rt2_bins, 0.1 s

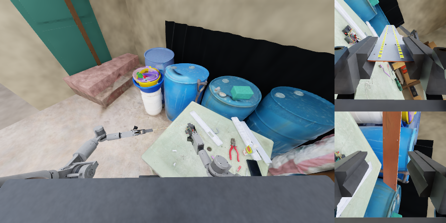R 529 -165 231, 93 15 -33, 32 9 94, 50. L 517 125 220, 17 -98 0, -50 -8 86, 30. Base. Camera 107 0 937, 64 0 -77, -1 -100 -1

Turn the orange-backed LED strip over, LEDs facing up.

0 125 126 127 119 150 127 77 129 128 128 133 102 128 175 128 128 128
